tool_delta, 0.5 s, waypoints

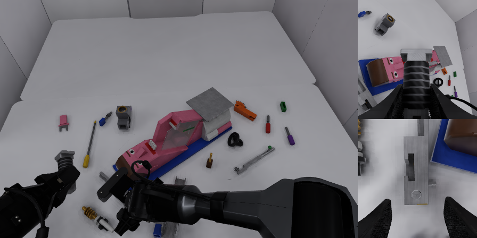R -106 622 226, -24 93 28, 61 -8 79, 53. L -200 409 202, 33 46 82, 70 -70 11, 24. Camera 688, 0 77 64, 100 0 0

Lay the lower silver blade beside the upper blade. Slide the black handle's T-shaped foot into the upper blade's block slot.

R500497531501501500501 L500500500500500500476
